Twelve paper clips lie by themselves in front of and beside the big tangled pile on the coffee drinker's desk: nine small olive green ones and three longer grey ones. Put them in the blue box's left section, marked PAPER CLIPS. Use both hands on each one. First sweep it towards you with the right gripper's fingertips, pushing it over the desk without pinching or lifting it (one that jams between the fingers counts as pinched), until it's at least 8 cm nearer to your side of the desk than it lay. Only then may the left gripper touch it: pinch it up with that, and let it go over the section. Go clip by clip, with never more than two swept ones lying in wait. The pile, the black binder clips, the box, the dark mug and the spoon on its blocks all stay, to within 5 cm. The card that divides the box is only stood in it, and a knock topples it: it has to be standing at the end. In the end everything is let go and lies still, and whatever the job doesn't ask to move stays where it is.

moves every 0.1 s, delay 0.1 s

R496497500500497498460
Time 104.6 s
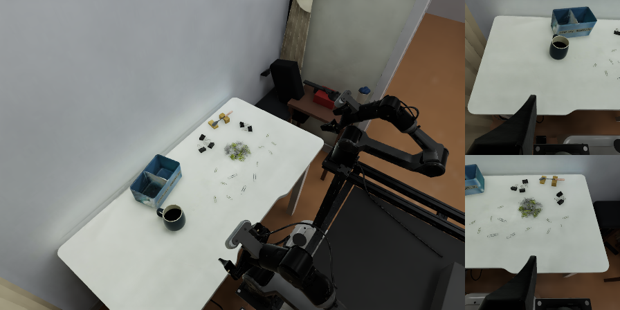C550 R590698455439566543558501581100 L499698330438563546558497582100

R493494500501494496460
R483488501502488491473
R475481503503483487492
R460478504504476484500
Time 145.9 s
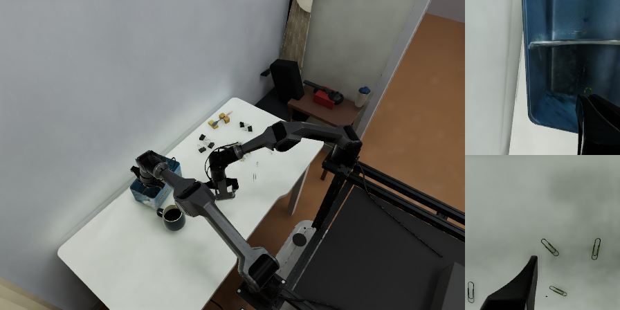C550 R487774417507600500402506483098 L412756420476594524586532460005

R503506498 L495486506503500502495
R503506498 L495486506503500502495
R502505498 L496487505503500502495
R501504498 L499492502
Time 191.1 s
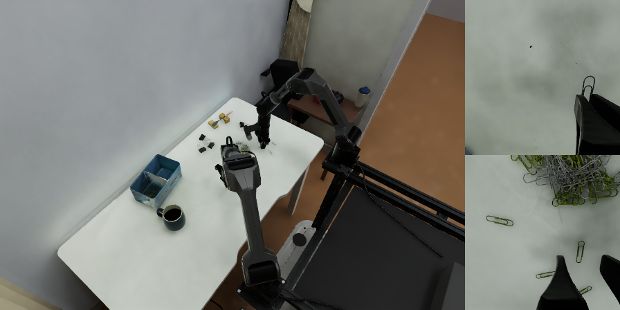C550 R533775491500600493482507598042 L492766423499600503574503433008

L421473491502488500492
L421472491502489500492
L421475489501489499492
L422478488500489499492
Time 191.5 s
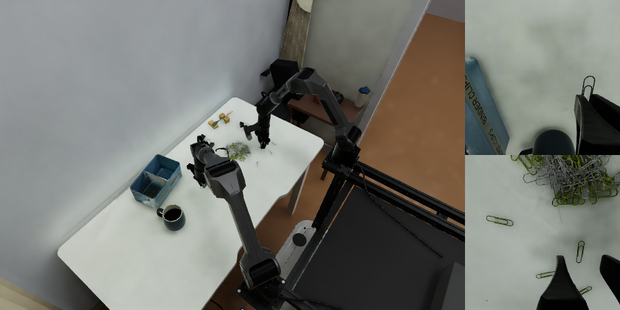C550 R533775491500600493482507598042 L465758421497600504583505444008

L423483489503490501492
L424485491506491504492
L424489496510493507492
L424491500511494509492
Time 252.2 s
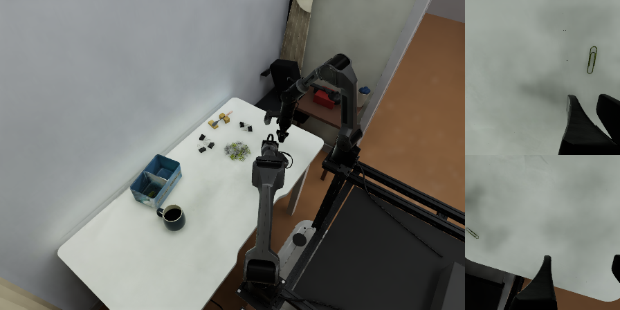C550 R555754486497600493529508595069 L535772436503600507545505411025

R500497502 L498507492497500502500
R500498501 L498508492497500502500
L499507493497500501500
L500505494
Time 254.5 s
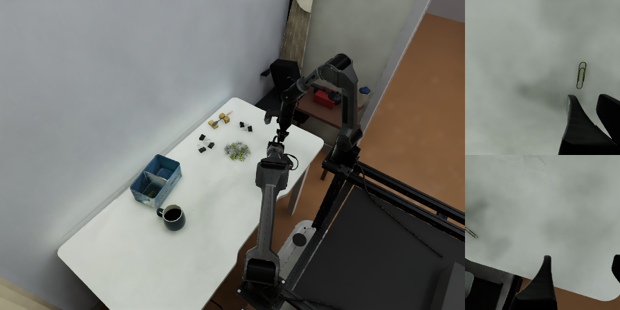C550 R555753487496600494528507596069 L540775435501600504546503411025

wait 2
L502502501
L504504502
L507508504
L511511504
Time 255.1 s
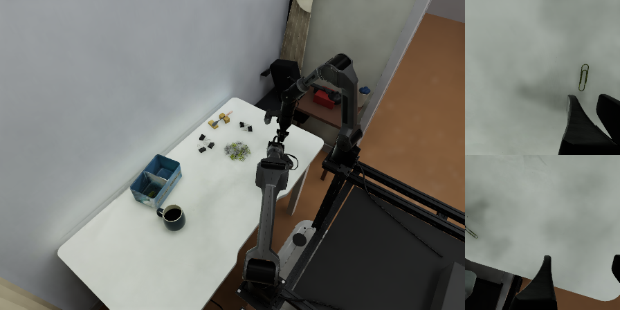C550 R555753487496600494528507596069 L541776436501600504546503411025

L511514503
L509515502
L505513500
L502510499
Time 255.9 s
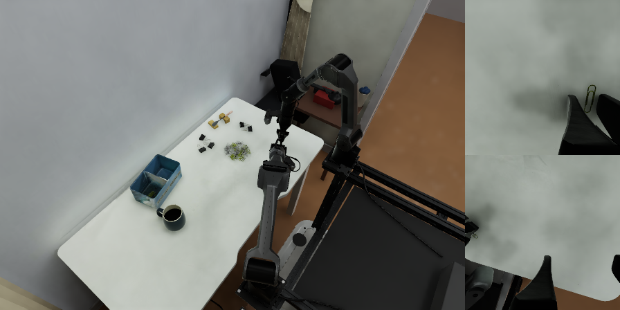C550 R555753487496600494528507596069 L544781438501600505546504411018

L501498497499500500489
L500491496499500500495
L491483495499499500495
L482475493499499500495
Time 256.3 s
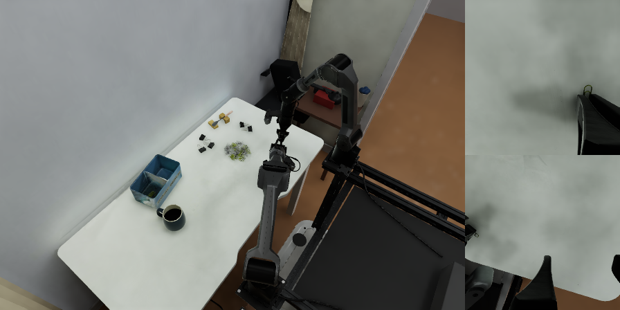C550 R555753487496600494528507596069 L543781437501600504546503411005

L463473493500496500495
L447475492501494500495
L431478491502492500495
L423479490502490500495
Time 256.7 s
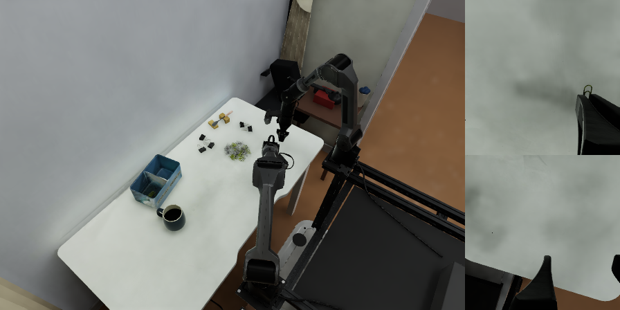C550 R555753487496600494528507596069 L532774433500600501551501414005

L419478490503489500495
L418476490503488500495
L419476489503488500495
L420476488503487501495
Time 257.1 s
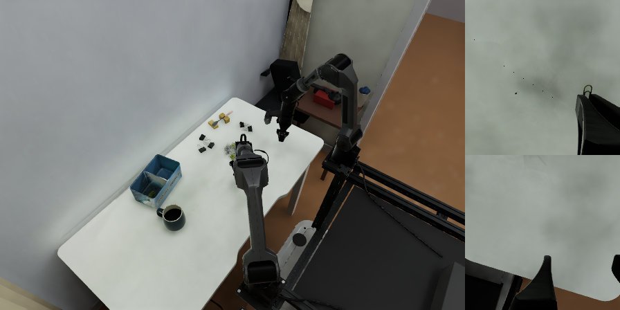C550 R555753487496600494528507596069 L505768429500600501563501422005

L420477487502487500495
L421477485501487500495
L421476484501487500495
L421474486501486500495
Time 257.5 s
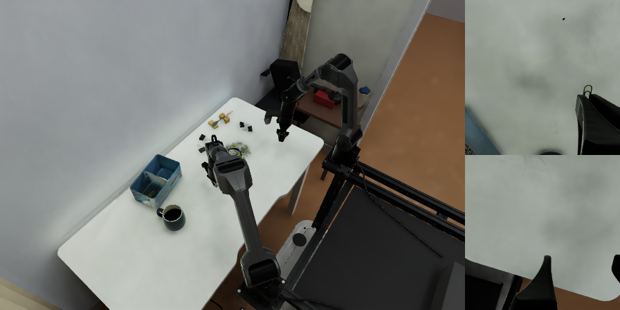C550 R555753487496600494528507596069 L478763424499600502575502434005

L421474486502487500495
L422477485502487500495
L423483486505488502495
L424487489507489504495
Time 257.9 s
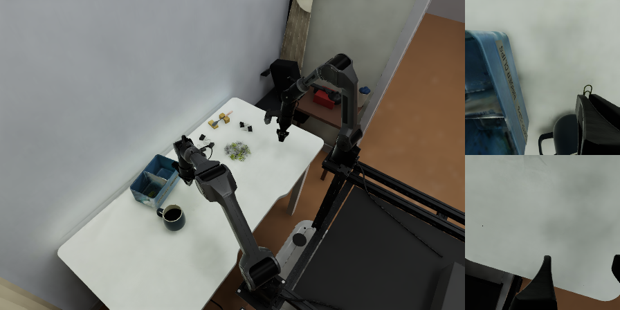C550 R555753487496600494528507596069 L451755421496600505585506448005

L424490495510491507495
L424492500512492509495
L433495504513496511495
L442497506513499512495
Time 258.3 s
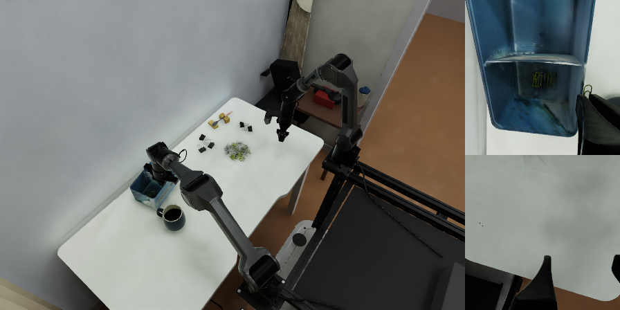C550 R555753487496600494528507596069 L425753419486598515589519459005

L458498507511501511495
L468497509509502510495
L482496508506502507495
L490495506504502504495
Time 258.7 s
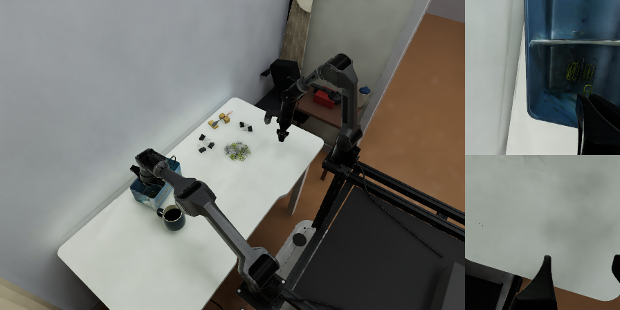C550 R555753487496600494528507596069 L412754419476594523587531462005

L495495504503501502495
L496495503503501502495
L496495503503500501495
L496495503
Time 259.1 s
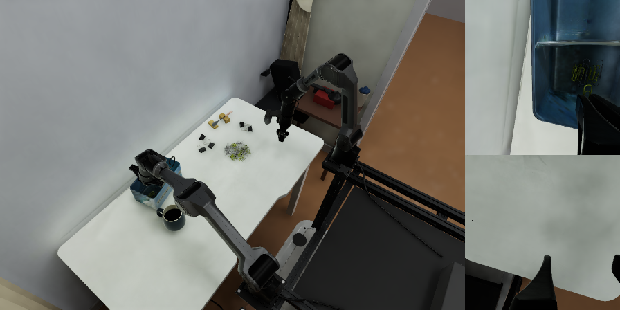C550 R555753487496600494528507596069 L411755420475594525586533462005

L497494502
L498495502
L499497501
L499497501
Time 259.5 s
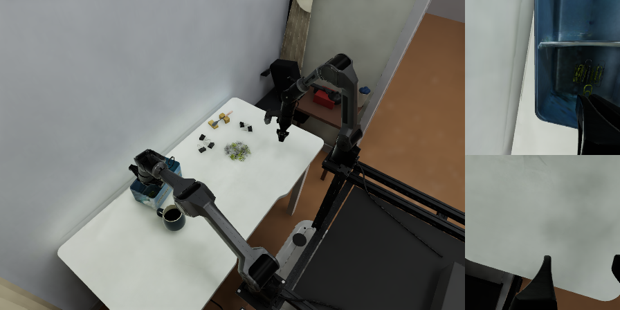C550 R555753487496600494528507596069 L410754420475593526586534462005

L499497501
L499498501
L499498500
hold
hold
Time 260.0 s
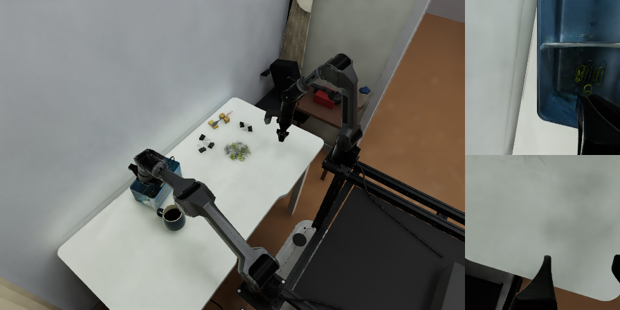C550 R555753487496600494528507596069 L410754421475593527586534462005

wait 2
L501504500
L501508500
L500518501
L500527501
L501536500
L502541499
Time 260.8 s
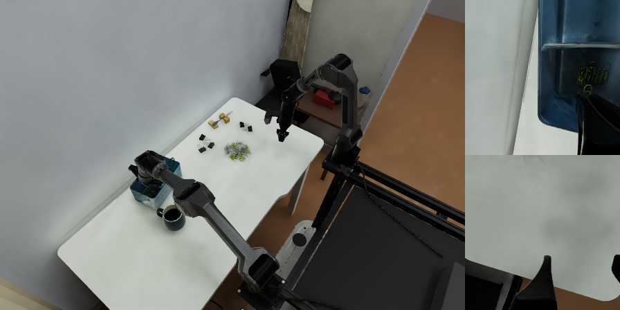C550 R555753487496600494528507596069 L409756421473592528586536463005

L503537498
L502530498
L502518498498500499521
L502509498498500499521
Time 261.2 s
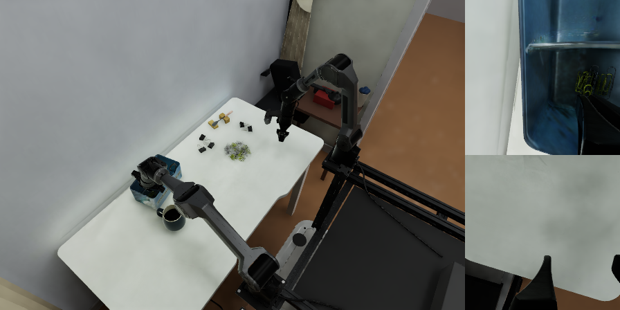C550 R555753487496600494528507596069 L410765421474593527586535463008

L501498499499500499514
L502491498
L503480497
L503467497
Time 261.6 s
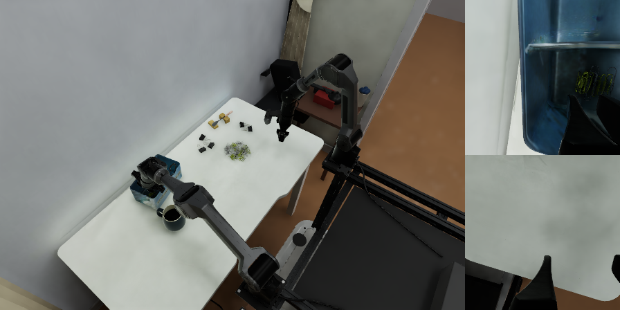C550 R555753487496600494528507596069 L410765421474593527586535462025

L508464497499498498500
L514467498498496496500
L529481497495492491500
L543496496492489485500
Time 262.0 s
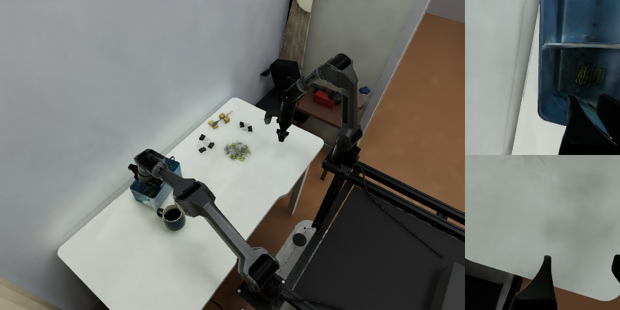C550 R555753487496600494528507596069 L411753421475593527587534465025

L560499496491485483540
L570498494491481483540
L573490494493479486530
L572484495494478489511
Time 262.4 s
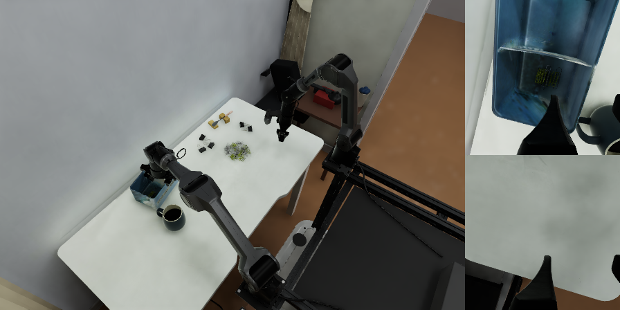C550 R555753487496600494528507596069 L429750420488598515596516478062

L561482495495482492500
L551482495496486495500
L536486494496492497500
L526491494497495498500
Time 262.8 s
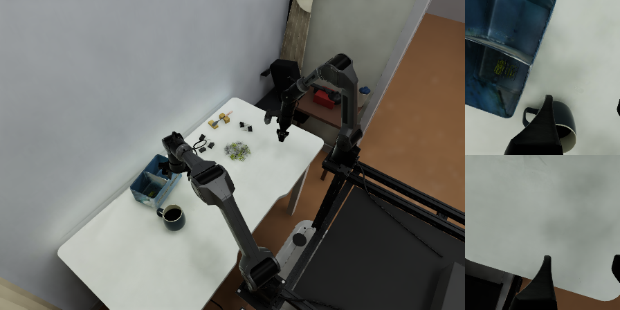C550 R555753487496600494528507596069 L448743420493599510600507496069

L515496495497498499500
L508500495497499500500
L505502496
L504503496
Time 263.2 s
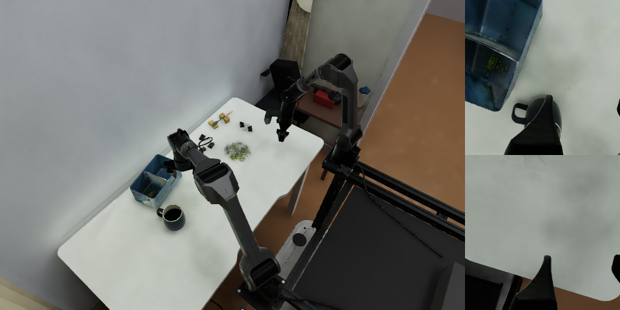C550 R555753487496600494528507596069 L452741419494599510600506499069

L504503496
L503503496
L503502497
L502501498
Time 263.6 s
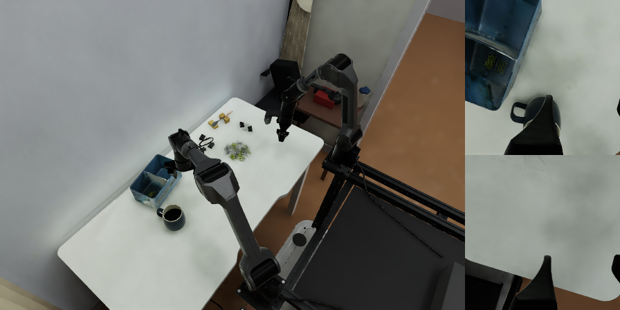C550 R555753487496600494528507596069 L453741419494599508600506499069

L501501498
hold
hold
hold
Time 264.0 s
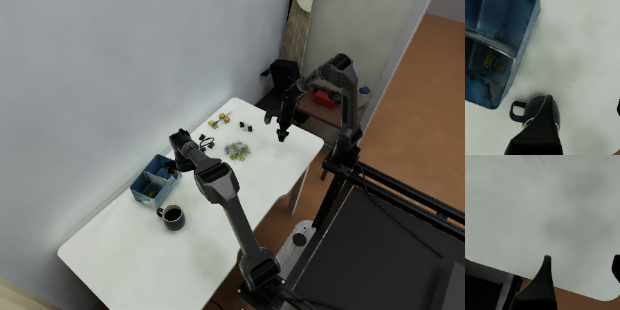C550 R555753487496600494528507596069 L453741419494600507600506499069

hold
hold
hold
hold
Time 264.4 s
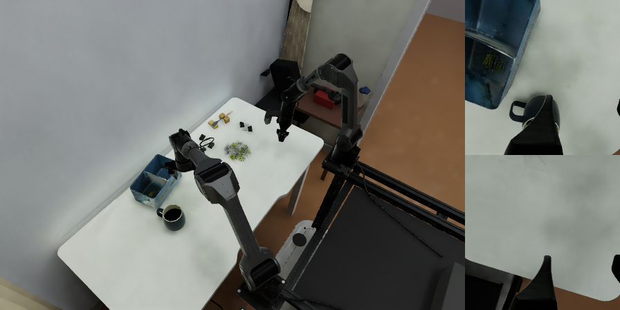C550 R555753487496600494528507596069 L453741418494600507600506499069

hold
hold
hold
hold
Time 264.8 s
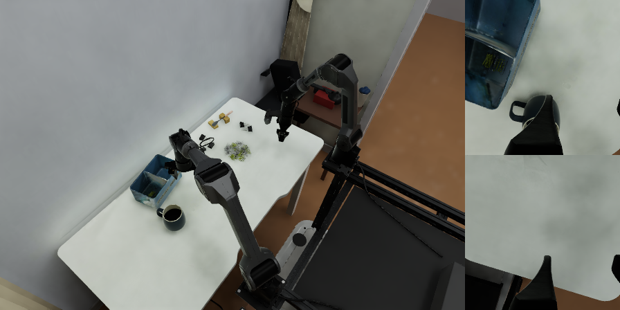C550 R555753487496600494528507596069 L453741418494600507600506499069

hold
hold
hold
hold
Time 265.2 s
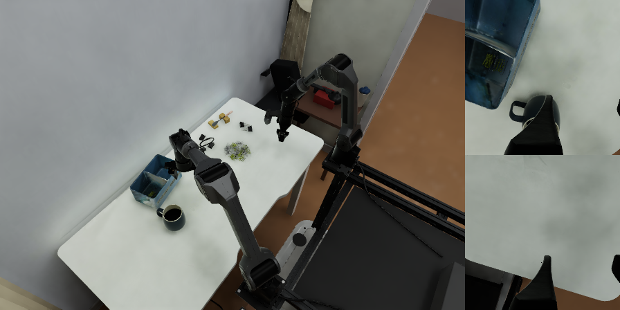C550 R555753487496600494528507596069 L453741418494600507600506499069

done
